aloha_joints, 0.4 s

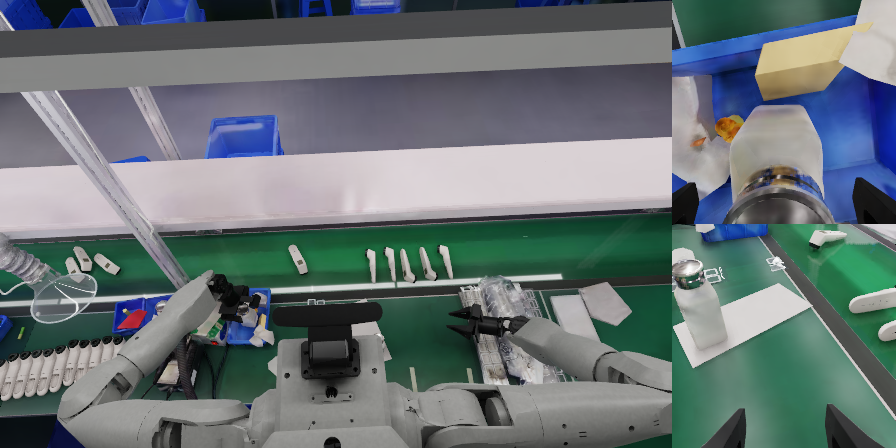R joints 23 -93 30 100 -57 37 38, 354 -393 163, 33 87 -37, 94 -35 1, 41. L joints 20 64 -44 -103 -12 14 71, 454 319 107, -5 -23 -97, -97 22 -1, 80. Camera -88 -16 1400, 57 -1 -82, -5 -100 -2
[0.352, 1.119, -0.775, -1.797, -0.205, 0.239, 1.239, 0.89, 0.406, -1.619, 0.522, 1.751, -1.003, 0.654, 0.664, 0.46]

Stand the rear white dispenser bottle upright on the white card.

[0.344, 1.098, -0.787, -1.781, -0.217, 0.234, 1.221, 0.40, 0.406, -1.619, 0.522, 1.751, -1.003, 0.654, 0.664, 0.47]
